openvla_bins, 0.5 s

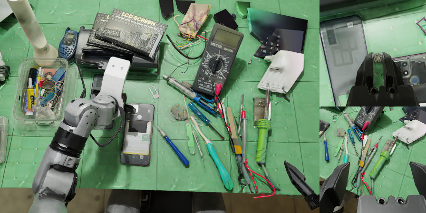R 273 91 519, -30 -54 79, 93 -36 11, 84. L -104 -28 760, 10 -22 97, 98 21 -6, 12. Camera 742, 0 -32 -95

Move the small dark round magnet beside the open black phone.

128 128 128 128 128 128 255 95 197 105 130 129 129 0
